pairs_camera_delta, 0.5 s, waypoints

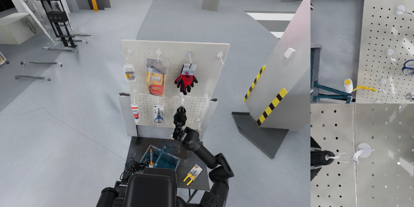R 193 46 1091, 24 -69 68, 97 17 -17, 21. L -112 440 1258, 50 -63 59, 86 27 -44, 107. Camera 1406, 0 -70 -71

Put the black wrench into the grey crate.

R: position x=+0 y=-1 z=-11 rotation rx=+0.0 ry=+0.1 rz=-0.1 grip=-21
